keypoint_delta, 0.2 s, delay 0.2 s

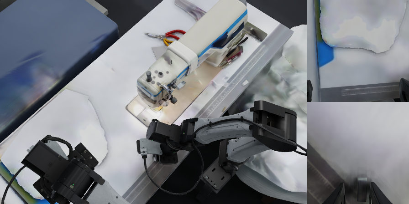R 11 1114 316, -40 91 -5, -12 0 99, 29. L -225 834 197, -30 90 32, 71 -1 71, 98. Camera 1128, 0 90 43, 100 0 0

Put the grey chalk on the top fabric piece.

R502506501504504515509503494
